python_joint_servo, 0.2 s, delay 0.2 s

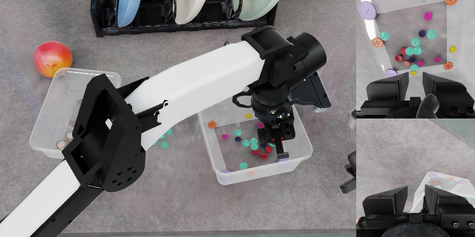R joints -3 47 35 -55 -14 -29, 186 -267 112, 41 22 -88, -49 87 -1, 28. L joints -57 151 141 -70 4 31, 286 -165 31, 2 -21 -98, 100 4 1, 22. Camera -116 -11 717, 54 3 -84, 0 -100 -3
right.servo_j([-0.055, 0.813, 0.617, -0.956, -0.249, -0.512])
right.gripper.move(0.028)
left.servo_j([-0.994, 2.632, 2.466, -1.221, 0.075, 0.532])
left.gripper.move(0.022)

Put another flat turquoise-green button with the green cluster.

right.gripper.move(0.029)
left.servo_j([-0.994, 2.643, 2.466, -1.220, 0.082, 0.535])
left.gripper.move(0.021)
